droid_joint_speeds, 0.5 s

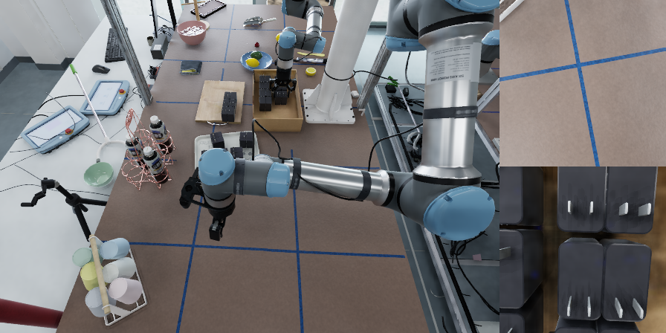R joints 13 -57 103 -85 100 169, 246 -32 43, 0 13 -99, -100 -2 0, 73. L joints -91 -86 -101 -86 -138 9, 468 798 255, 4 -3 -100, -20 -98 2, 88. Camera 373 1117 1008, 2 -57 -82, -100 -4 0

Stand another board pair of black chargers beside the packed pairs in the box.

[0.06, 0.07, 0.30, -0.38, 0.04, -0.04, 0.16, 0.00, 0.00, 0.00, 0.00, 0.00, 0.00, 0.00]
